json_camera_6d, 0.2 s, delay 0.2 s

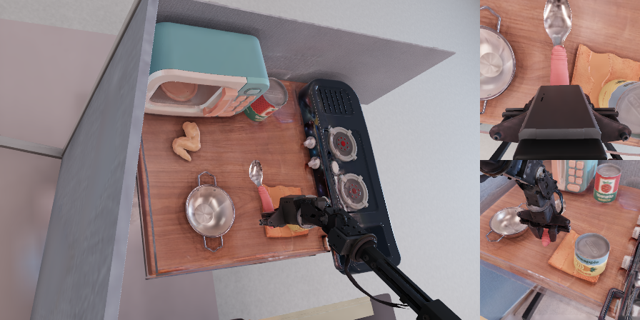R 61 105 839, -53 7 84, 83 -16 54, 23. Camera 742, 49 -32 -81
{"arm": {"position": [0.061, 0.105, 0.839], "rotation": [-0.177, -0.984, -0.025, 0.827, -0.162, 0.539], "gripper": 0.023}}

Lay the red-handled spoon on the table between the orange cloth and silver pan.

{"arm": {"position": [0.030, 0.106, 0.872], "rotation": [-0.261, -0.964, -0.042, 0.792, -0.239, 0.562], "gripper": 0.000}}
